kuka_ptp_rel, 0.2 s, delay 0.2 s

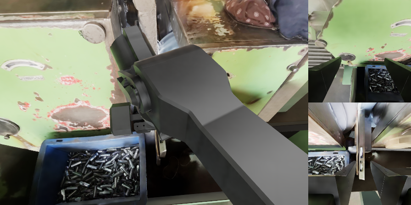R joints 23 100 92 -61 13 19, 382 -131 302, 41 -8 -91, 0 -100 9, 29. L joints 0 69 73 -43 1 0, 354 250 411, 78 -1 -63, -1 -100 1, 86. Camera 179 -101 640, 60 -5 -80, -8 -100 0

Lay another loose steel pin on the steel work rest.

R: PTP_REL {A1 -0.08, A2 0.25, A3 0.39, A4 -0.24, A5 0.15, A6 -0.13}
